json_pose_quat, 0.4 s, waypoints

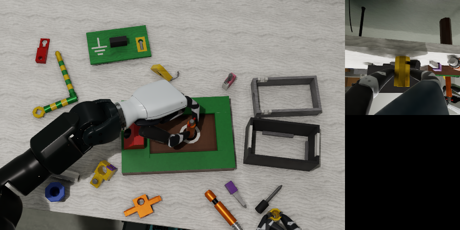R 341 -192 41, 86 14 -50, -17 98 -3, 23, tips -7 71 200, 0 112 197, -12 80 139, -35 88 135, -57 99 133. L 493 -2 84, -33 -62 -71, 85 -53 7, 17, tips -15 90 186, -7 160 172, 5 111 123, 28 117 119, 51 127 115. Camera 196 -3 1006, 33 5 -94, 14 -99 0
{"right": {"position": [0.341, -0.192, 0.041], "rotation": [0.501, -0.084, 0.861, 0.030], "gripper": 0.023, "thumb": [-0.007, 0.071, 0.200], "index": [0.000, 0.112, 0.197], "middle": [-0.012, 0.080, 0.139], "ring": [-0.035, 0.088, 0.135], "little": [-0.057, 0.099, 0.133]}, "left": {"position": [0.493, -0.002, 0.084], "rotation": [0.211, 0.814, 0.438, -0.318], "gripper": 0.017, "thumb": [-0.015, 0.090, 0.186], "index": [-0.007, 0.160, 0.172], "middle": [0.005, 0.111, 0.123], "ring": [0.028, 0.117, 0.119], "little": [0.051, 0.127, 0.115]}}

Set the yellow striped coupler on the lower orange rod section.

{"right": {"position": [0.342, -0.188, 0.065], "rotation": [0.503, -0.089, 0.859, 0.038], "gripper": 0.000}, "left": {"gripper": 0.000, "index": [-0.007, 0.159, 0.172]}}
